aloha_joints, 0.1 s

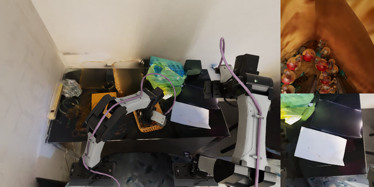R joints -14 75 92 -78 -6 -12, 280 -299 307, 48 -2 -88, 0 -100 2, 90. L joints -44 117 79 -53 10 66, 245 -30 29, -13 -12 -98, -94 34 8, 22. Camera -89 30 893, 52 -1 -86, 0 -100 1
[-0.768, 2.046, 1.385, -0.917, 0.182, 1.148, 0.24, -0.238, 1.312, 1.600, -1.369, -0.097, -0.212, 1.00]

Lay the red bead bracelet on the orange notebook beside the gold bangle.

[-0.768, 2.046, 1.385, -0.915, 0.182, 1.148, 0.25, -0.238, 1.312, 1.600, -1.369, -0.097, -0.212, 1.00]
